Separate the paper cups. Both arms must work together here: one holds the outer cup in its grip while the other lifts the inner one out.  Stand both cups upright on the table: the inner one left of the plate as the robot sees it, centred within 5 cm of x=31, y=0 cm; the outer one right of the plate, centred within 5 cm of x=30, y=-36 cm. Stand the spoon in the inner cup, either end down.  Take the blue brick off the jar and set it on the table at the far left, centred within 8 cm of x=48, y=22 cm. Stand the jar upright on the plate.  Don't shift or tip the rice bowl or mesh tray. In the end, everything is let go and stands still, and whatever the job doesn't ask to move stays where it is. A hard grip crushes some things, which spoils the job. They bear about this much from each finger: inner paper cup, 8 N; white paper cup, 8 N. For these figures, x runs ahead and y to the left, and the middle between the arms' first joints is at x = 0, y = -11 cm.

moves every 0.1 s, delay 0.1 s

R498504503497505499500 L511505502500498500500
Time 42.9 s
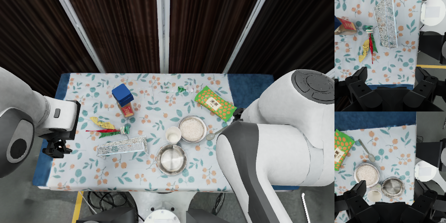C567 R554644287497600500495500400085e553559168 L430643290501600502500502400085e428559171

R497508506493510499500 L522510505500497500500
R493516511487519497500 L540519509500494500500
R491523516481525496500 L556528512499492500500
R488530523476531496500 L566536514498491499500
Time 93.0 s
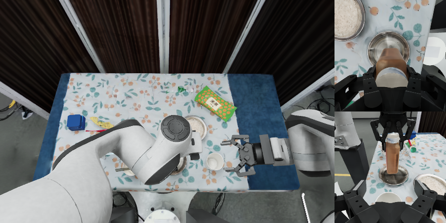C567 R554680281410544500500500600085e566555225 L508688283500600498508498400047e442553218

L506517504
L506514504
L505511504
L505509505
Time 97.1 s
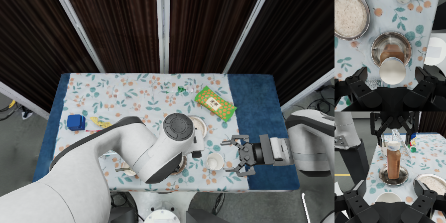C567 R554680281410544500500500600085e566555225 L508682285499600500510501400085e441553214

L450445514
L443460516
L447474513498501498500
L454483511497501498500
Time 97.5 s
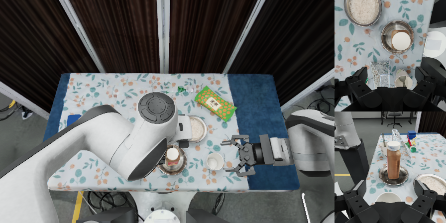C567 R554680281410544500500500600085e566555225 L494664289498600502509502400085e433552199

L465488507497501498500
L474490506498501498500
L485494503
L492497501
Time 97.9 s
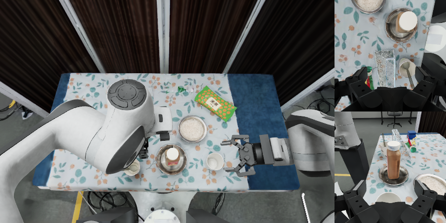C567 R554680281410544500500500600085e566555225 L483659293498600501509502400085e430552195

L497499499
hold
hold
hold
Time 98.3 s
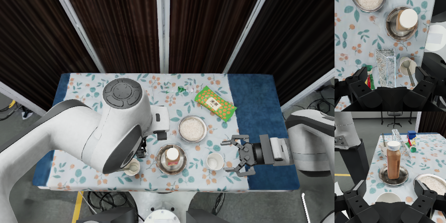C567 R554680281410544500500500600085e566555225 L482659293499600501509501400085e430552194

hold
hold
hold
hold
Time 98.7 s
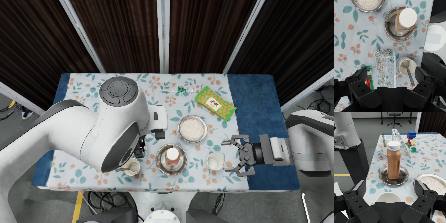C567 R554680281410544500500500600085e566555225 L482659293500600500509500400085e430552194

hold
hold
hold
hold
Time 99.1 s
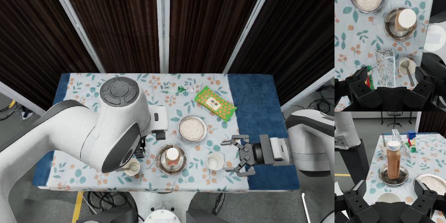C567 R554680281410544500500500600085e566555225 L482659292500600500508500400085e430552193

hold
hold
hold
hold
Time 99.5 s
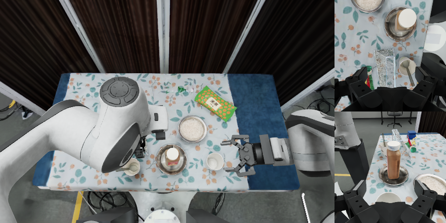C567 R554680281410544500500500600085e566555225 L482659292500600500508500400085e430552193

hold
hold
hold
hold
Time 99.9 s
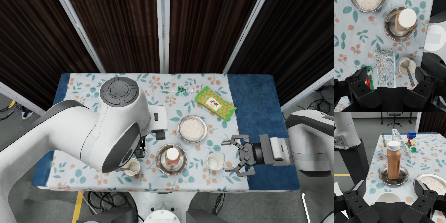C567 R554680281410544500500500600085e566555225 L482659292500600500508500400085e430552193

hold
hold
hold
hold
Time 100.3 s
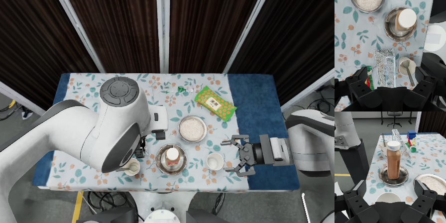C567 R554680281410544500500500600085e566555225 L482659292500600500508500400085e430552193

done
